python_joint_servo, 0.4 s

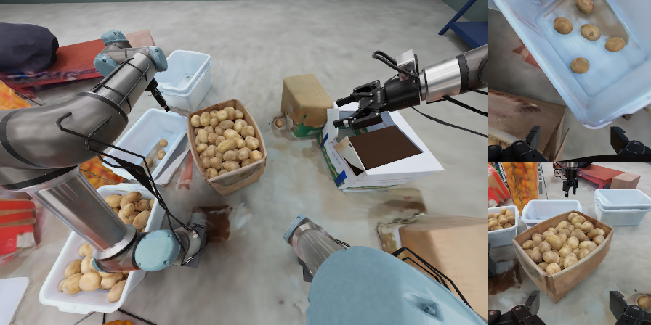R joints 55 -105 98 -64 -48 63, 435 -232 598, 19 68 -71, 96 -28 0, 87. L joints 100 -59 69 -95 -98 62, 659 516 389, -5 -15 -99, 78 61 -13, 88. Camera 74 9 941, 44 7 -89, 9 -99 -4
right.servo_j([0.953, -1.828, 1.709, -1.125, -0.840, 1.106])
right.gripper.move(0.087)
left.servo_j([1.737, -1.028, 1.196, -1.662, -1.712, 1.073])
left.gripper.move(0.088)

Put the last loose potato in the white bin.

left.servo_j([1.531, -1.058, 1.151, -1.543, -1.796, 1.320])
left.gripper.move(0.087)
